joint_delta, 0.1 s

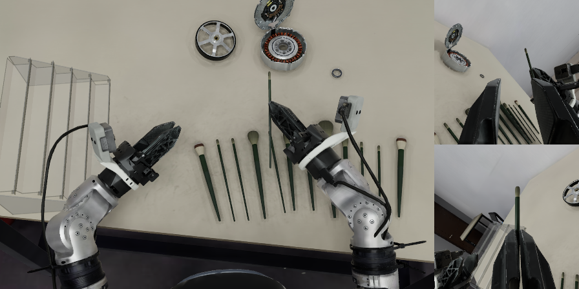R joints -21 -21 -7 -7 80 38 0, 386 -98 179, 83 55 9, 41 -50 -76, 4. L joints -27 14 18 -1 -50 55 -35, 362 66 174, 61 -77 17, -66 -38 65, 27. Camera 0 4 849, 44 -1 -90, -7 -100 -2

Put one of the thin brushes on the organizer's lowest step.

R468553529527473456546496 L487481511511473514501499
